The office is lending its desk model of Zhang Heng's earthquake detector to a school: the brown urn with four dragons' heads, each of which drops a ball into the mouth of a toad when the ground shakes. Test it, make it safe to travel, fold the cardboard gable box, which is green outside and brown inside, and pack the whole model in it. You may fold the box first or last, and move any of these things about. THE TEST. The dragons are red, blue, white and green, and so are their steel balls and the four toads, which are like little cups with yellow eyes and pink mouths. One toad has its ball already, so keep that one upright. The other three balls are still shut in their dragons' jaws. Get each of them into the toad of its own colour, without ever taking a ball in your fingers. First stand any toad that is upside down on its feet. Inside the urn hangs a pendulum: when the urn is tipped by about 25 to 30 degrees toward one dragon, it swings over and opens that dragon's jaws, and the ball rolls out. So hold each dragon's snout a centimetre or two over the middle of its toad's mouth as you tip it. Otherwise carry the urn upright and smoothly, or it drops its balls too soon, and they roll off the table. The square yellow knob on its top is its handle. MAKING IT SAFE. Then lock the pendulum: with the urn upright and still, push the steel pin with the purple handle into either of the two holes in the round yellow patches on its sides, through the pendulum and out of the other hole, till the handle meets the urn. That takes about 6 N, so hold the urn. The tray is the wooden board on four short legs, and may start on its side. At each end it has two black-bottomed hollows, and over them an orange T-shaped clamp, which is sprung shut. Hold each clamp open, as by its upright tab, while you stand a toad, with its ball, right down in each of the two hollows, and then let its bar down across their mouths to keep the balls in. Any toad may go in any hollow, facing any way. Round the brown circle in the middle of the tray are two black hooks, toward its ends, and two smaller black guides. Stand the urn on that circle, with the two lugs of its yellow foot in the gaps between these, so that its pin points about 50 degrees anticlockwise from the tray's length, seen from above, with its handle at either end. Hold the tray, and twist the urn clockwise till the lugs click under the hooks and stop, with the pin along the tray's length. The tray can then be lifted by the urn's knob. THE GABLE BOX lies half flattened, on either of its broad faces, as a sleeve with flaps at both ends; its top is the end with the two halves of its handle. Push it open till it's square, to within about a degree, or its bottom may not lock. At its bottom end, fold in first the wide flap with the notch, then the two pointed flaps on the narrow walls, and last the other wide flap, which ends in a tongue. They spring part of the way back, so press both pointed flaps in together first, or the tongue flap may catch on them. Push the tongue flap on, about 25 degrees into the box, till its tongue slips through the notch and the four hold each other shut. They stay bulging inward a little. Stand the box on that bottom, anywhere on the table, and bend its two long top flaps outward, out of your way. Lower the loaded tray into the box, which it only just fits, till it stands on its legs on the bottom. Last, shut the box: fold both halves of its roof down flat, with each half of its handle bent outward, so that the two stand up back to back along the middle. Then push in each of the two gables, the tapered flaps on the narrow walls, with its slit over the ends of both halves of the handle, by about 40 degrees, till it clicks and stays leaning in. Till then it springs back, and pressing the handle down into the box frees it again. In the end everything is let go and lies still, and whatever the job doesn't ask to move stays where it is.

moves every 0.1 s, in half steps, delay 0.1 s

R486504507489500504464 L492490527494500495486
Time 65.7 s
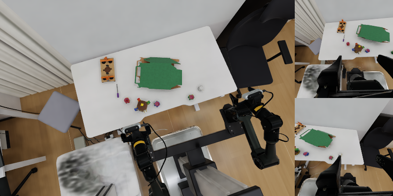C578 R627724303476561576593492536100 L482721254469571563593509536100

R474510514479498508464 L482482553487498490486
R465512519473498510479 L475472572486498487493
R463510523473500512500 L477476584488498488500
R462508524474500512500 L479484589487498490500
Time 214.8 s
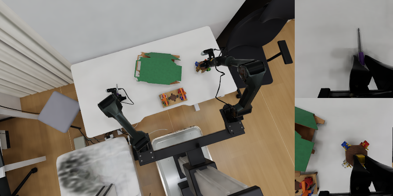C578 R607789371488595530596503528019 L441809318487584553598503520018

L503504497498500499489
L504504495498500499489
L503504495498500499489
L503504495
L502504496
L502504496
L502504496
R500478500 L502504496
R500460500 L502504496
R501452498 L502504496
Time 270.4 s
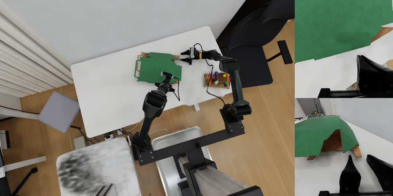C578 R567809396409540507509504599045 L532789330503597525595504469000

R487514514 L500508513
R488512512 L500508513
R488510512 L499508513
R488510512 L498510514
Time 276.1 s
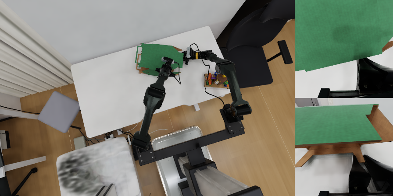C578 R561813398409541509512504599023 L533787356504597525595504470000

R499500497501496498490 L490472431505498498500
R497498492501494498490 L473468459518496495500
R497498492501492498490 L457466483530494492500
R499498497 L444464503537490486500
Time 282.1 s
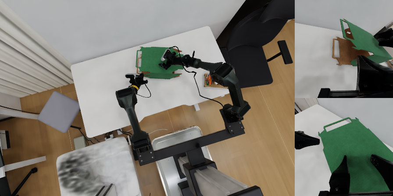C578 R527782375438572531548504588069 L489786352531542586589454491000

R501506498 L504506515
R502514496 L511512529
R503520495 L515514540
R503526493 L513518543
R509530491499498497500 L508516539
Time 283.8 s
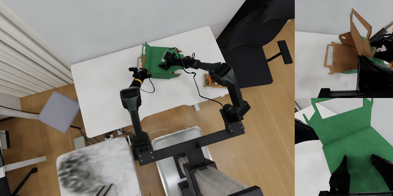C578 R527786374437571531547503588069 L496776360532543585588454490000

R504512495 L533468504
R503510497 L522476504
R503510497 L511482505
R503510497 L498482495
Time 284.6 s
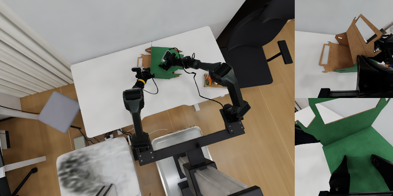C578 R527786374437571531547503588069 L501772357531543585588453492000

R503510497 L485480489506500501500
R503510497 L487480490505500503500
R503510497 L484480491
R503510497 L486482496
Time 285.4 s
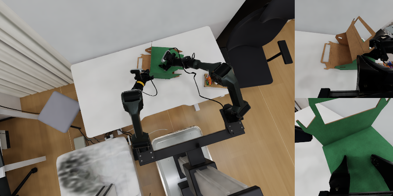C578 R527786374437571531547503588069 L499770354531543585588453492000

R503510497 L493488506
R503510497 L494490504
R503510497 L497492503
R503510497 L497496503
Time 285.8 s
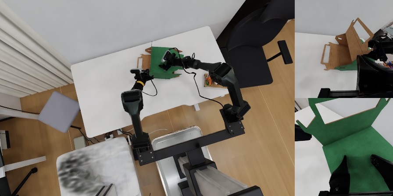C578 R527786374437571531547503588069 L499769354531542585588454491000

R503510497
R503510497
R503510497
R503506499 L492488503490488502540
R500500500500502500500 L484474506479476503540
R511472501 L476472504469466501528
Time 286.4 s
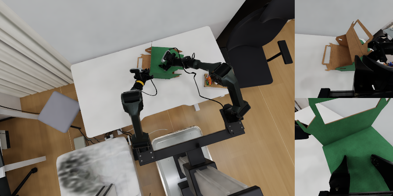C578 R527786374437572530547503588069 L498767355528543586589455493022

R522444499 L478480501464462497508
R519446502 L483492499473472496500
R516440503509502495460 L482502501475472493500
R513434500518500490460 L480506504472468489500
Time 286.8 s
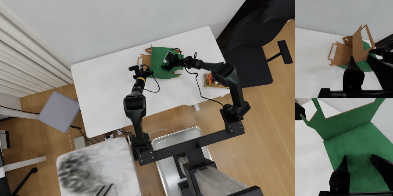C578 R532785371440575529547504588062 L495762355514556582589457514039

R519440493530496483460 L480516504466464487500
R520448490539494478465 L483524503464464483500
R520454481544490476478 L489532499462464482500
R506456492533492486500 L496526498474476486500
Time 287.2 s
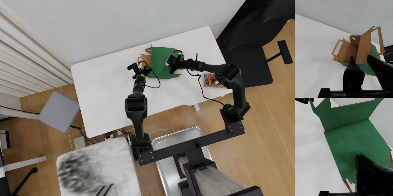C578 R539782367449579534544489589002 L491764356503568573582457537039

R492454507523494497500 L503520495483488490500
R482454516515498505500 L505518494489496495500
R482454520513500506500 L505518494493498497500
R482454520510500507500 L504516495
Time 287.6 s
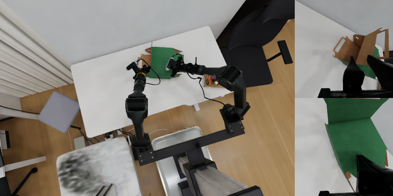C578 R541782365453580538539480590000 L491765356501573568577456546039

R483456518510500507500 L503516497
R484462517508500506500 L503512497
R487472514506500505500 L503508497
R491484509 L503504499
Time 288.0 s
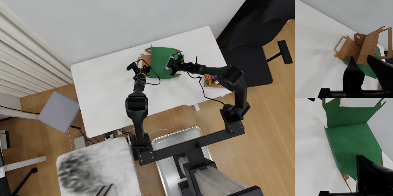C578 R540778367452577541539477589000 L491766356501574567577457547039

R496494505
hold
hold
hold
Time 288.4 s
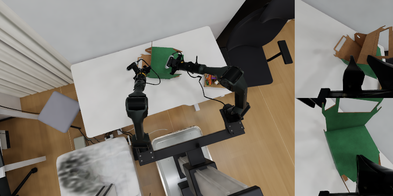C578 R539777368451576542540477589000 L491766356501575567577457548039

hold
R516502483507496494500 L497514501489490495500
R520502481511494496500 L497514501489490495500
R518504480509492500500 L498510499491492496500
R529508465517484501500 L495520496485488493500
R530508463517484501500 L495520497485488493500
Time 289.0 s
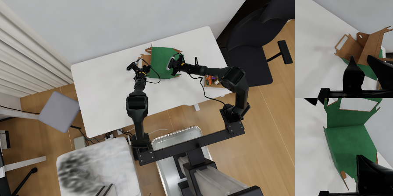C578 R542777366452575545537471588000 L491768356500578563573457554039

R533506456516476508500 L495526497477480487500
R536502455514470513500 L495530497473474481500
R539500450501468522500 L495532496469470477500
R543500449490468526500 L494532493465468475500
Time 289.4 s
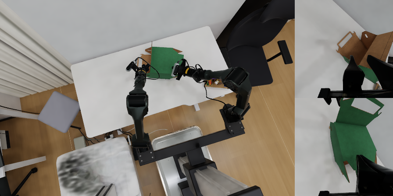C578 R548778360443569544526464590000 L490772356499585553563459566039

R540500450477472531500 L493532492466470473500
R537500449471474530500 L490532493464468473500
R535500448464476530500 L488532492465468471500
R533504447460476525500 L490532493466468469500
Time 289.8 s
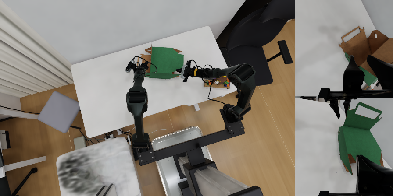C578 R554776354427562529517475595000 L490777357505593536546466582039

R535510448455476521500 L493530492467470467500
R535516448454476518500 L493530492467470467500
R523516460466482513500 L493528490468472465500
R512512475480490506500 L493528492468474465500
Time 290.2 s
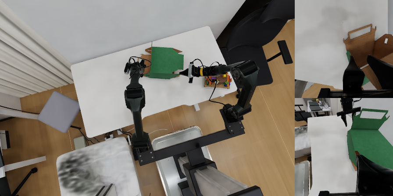C578 R558776347417555507507497600000 L489782357517596521526475593039

R504510486490496502500 L495528491468476463500
R503510493493500501500 L497526492469476462500
R505510494 L498524490471478462500
R505510494 L497520492475482464500
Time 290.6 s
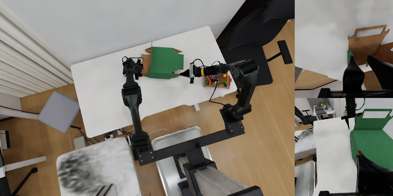C578 R559776345416553502504502600000 L488787357533594509509488599039

R504508495 L499516493479486468500
R504506495 L499514493482488472500
R502504496 L498512495484490473500
R502502496 L498512495484490473500
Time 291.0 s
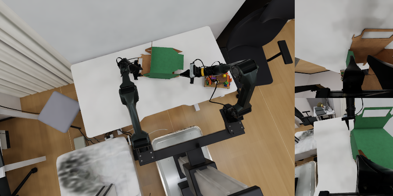C578 R559776345415553502504503600000 L487791357548588502499498600039

L498508495487492476500
L499504493491494485500
L498498495495496491500
L497496497
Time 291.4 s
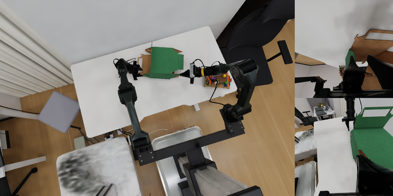C578 R559776345415553502504504600000 L487793357556583500495504600039

L499496497
L498498495
L499498497
hold
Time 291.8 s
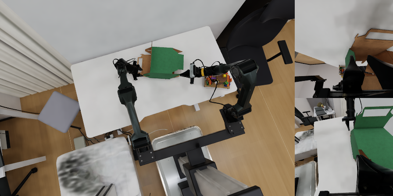C578 R559777345415553502504504600000 L487793357558582499495504600039

hold
hold
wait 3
L518508495
L535514492
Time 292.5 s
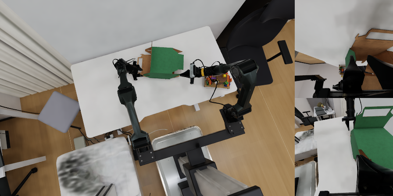C578 R559777345415553502504504600000 L487793356558581499495505600039

L548520491
L558514498
L559508505505504503500
L552504506507502503500
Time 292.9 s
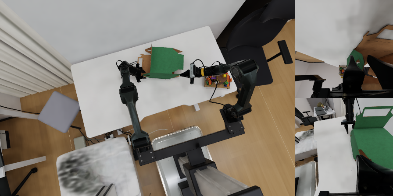C578 R559777345415553502504504600000 L494797354559581497493508599039

L541502506505502503500
L526500505
L521496507505502503500
L520498505
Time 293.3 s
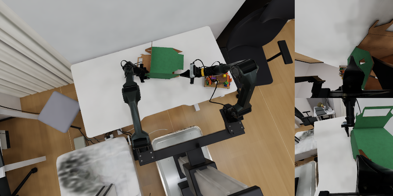C578 R559777345415553502504504600000 L500799354558581498494507600039

L522500504
L522498504
L522498506
L522498506
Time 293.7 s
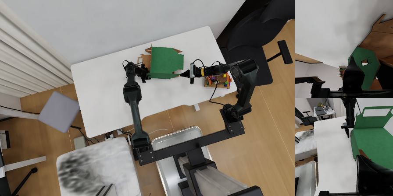C578 R559777345415553502504504600000 L503800354558581498494507600039

L518498504
L514496504
L509496504
L505494504504500502461
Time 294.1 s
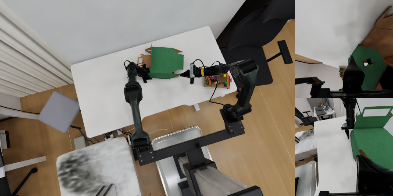C578 R559777345415553502504504600000 L505801354558581498494507600039

L505494504504500502461
L505494504504502502476
L505494504
L503494503
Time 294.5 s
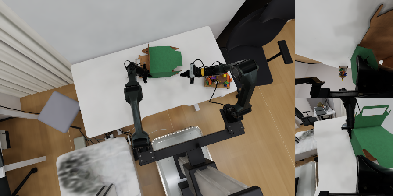C578 R559777345415553502504504600000 L505801354558581498494506600003

L503494503
L501496503
L499496502
hold
